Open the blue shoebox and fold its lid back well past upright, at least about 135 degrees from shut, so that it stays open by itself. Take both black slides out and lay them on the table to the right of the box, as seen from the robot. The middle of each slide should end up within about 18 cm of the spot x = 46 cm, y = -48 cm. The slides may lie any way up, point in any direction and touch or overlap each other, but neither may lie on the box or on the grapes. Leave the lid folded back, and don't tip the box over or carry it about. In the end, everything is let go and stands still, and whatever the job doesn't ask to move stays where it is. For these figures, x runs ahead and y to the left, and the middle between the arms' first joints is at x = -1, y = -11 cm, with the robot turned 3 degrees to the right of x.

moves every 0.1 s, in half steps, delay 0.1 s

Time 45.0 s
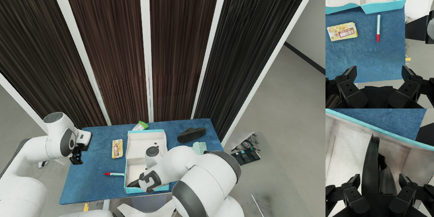C547 R490764340503600494540493409075e531611286 L392699348500600501501501400085e419617232

hold
R500498502502500502460
R500498502502500502460
R500498500500500500460
R502498498500500500460
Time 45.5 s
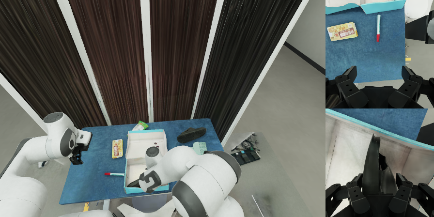C547 R490764340502600494540494409059e531611286 L392699348500600501501501400085e419617232

R500498500500500500460
R500498498500500500460
R500498500500500500460
R500498498500500500460
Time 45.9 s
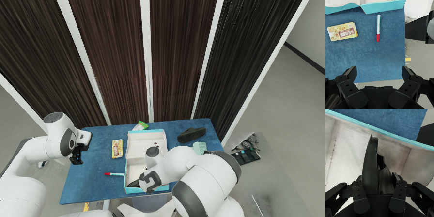C547 R490763340502600495540494408049e531611286 L392699348500600501501501400085e419617232

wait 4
R499474506
R499450514
R500416516
R500386516
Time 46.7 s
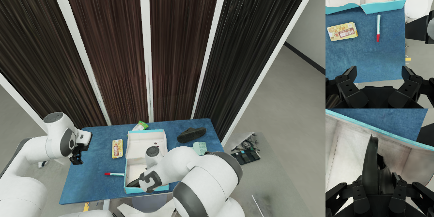C547 R490762341502600495540495408049e532611284 L392699348500600501501501400085e419617232

R499360512
R497346508
R498342502
R496342498496498504490
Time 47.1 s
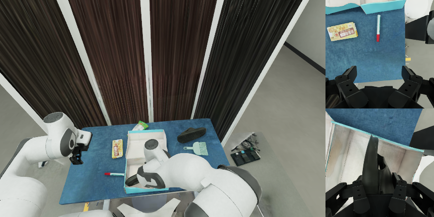C547 R490745344504600496539495408049e539609271 L392699348500600501501501400085e419617232

R497384494493498505490
R495426491493498505490
R495464489491498505490
R495486489489496505490
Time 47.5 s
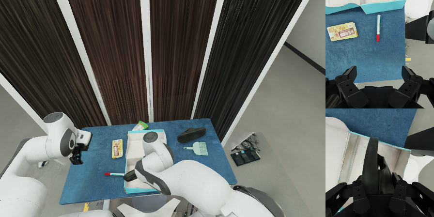C547 R490730344504600499539497408048e545609258 L392699348500600501501501400085e419617232

R495492489489496505490
R493492491489496505490
R493492491489498505490
R493492491489498505490
R493492493491498505490
R493492493491498505490
R493492493491498505490
R493492493491498505490
R493492493491498505490
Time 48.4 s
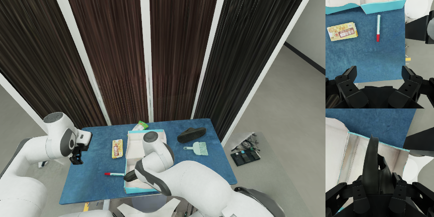C547 R490729344505600498539496408048e546610258 L392699348500600501501501400085e419617232

R493492493491498505490
R492490497494498503490
R492492499
R494494499
